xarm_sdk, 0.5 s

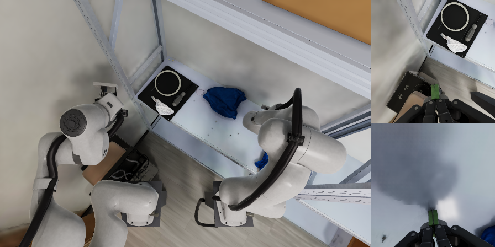R 377 -436 17, -1 0 -100, -30 -96 0, 2. L 345 303 398, 46 1 -89, 1 -100 -1, 0. Camera 26 20 1161, 33 -1 -94, 0 -100 1
right.set_servo_cartesian([376.6, -435.6, 16.9, -180.0, 0.4, -17.2])
right.set_gripper_position(22)
left.set_servo_cartesian([345.1, 302.7, 398.3, -179.6, -27.6, 0.3])
left.set_gripper_position(2)

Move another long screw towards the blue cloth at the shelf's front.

right.set_servo_cartesian([376.4, -435.8, 16.0, -180.0, 0.3, -17.3])
right.set_gripper_position(210)
left.set_gripper_position(0)
